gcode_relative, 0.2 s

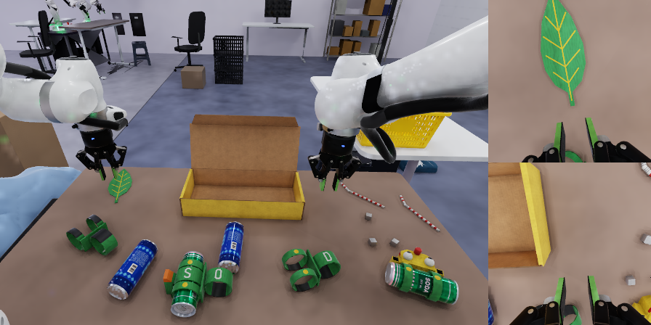R 499 -226 135, -1 0 -100, 0 -100 0, 32. L 568 428 103, 1 0 -100, 24 -97 1, 32. Camera -113 2 595, 84 1 -54, 2 -100 1

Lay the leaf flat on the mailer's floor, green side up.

T1 G91 G1 X1.0 Y-1.0 Z0.3 A-0.1 B-0.2 C-0.2 S32.3
T2 G91 G1 X0.6 Y2.1 Z-1.2 A0.0 B0.5 C0.0 S31.7
